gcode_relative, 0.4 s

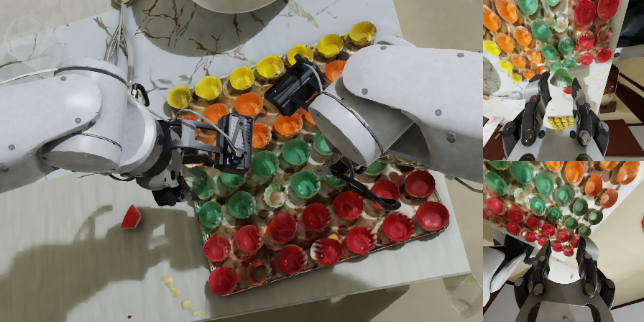R 355 -212 131, 16 11 -98, 56 -83 0, 51. L 368 15 142, -1 -10 -100, -98 20 -1, 37. Camera 103 -218 874, 34 20 -92, -15 -95 -27

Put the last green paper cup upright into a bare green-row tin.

T1 G91 G1 X20.9 Y-59.3 Z13.4 A1.4 B-1.9 C-1.3 S52.0
T2 G91 G1 X-7.3 Y-69.0 Z-44.1 A18.2 B-2.4 C2.8 S34.7
